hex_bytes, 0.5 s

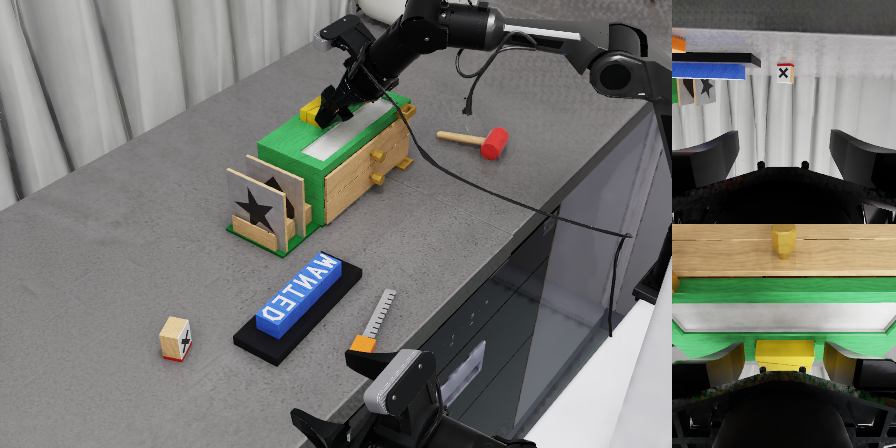R 6 674 1111, -48 80 36, -59 0 -81, 77. L -5 701 582, -78 14 61, -61 3 -79, 89. Camera 806, 0 63 78, 100 0 0

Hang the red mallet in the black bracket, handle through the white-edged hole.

97260369E7DF94A79A21D800800800800800800000
